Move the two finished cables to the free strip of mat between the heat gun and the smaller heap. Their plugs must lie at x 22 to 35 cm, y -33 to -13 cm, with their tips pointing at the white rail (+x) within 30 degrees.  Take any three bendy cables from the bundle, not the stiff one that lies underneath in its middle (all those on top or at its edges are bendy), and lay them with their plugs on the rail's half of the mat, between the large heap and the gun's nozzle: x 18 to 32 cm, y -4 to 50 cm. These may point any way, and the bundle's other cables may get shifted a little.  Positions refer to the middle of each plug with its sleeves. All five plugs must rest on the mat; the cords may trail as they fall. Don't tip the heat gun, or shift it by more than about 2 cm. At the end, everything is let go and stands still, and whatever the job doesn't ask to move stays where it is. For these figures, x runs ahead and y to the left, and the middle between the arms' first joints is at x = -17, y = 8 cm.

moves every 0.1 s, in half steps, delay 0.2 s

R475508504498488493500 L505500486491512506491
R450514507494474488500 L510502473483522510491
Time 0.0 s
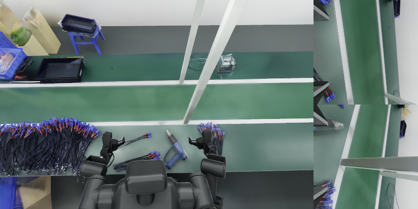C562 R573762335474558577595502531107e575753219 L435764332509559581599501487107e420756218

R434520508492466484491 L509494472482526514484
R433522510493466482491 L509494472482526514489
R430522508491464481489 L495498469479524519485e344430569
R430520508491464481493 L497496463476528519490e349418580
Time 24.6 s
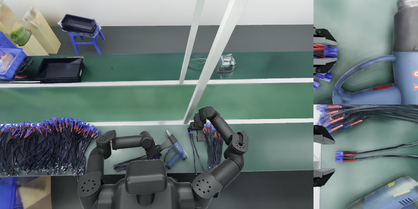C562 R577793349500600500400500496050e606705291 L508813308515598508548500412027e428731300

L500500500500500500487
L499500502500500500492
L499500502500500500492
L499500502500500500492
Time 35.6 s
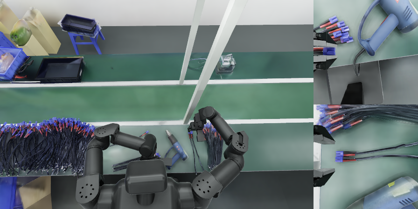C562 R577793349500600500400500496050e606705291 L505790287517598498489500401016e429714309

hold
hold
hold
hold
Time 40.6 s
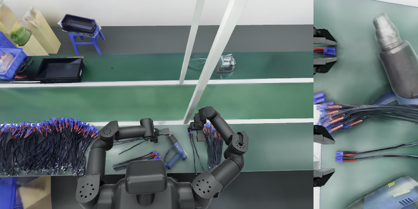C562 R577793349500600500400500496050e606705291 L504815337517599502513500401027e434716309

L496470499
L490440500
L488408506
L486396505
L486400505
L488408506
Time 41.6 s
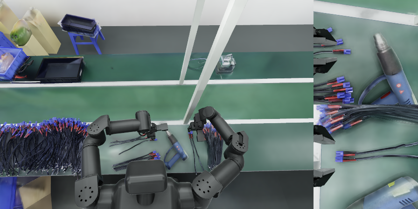C562 R577793349500600500400500496050e606705291 L500788337517598502513500401027e425704312

hold
hold
hold
hold
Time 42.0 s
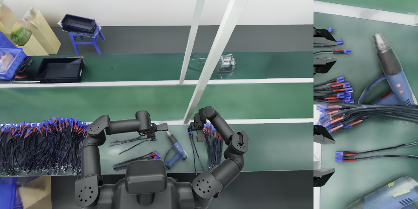C562 R577793349500600500400500496050e606705291 L500788337517598502513500401027e425704312

hold
hold
hold
hold
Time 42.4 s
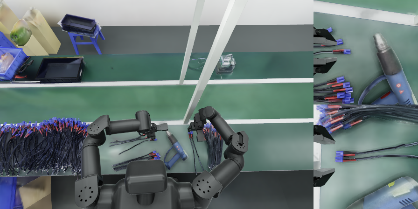C562 R577793349500600500400500496050e606705291 L500788337517598502513500401027e425704312

hold
hold
hold
hold
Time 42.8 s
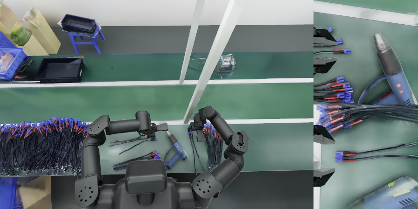C562 R577793349500600500400500496050e606705291 L500788337517598502513500401027e425704312

done
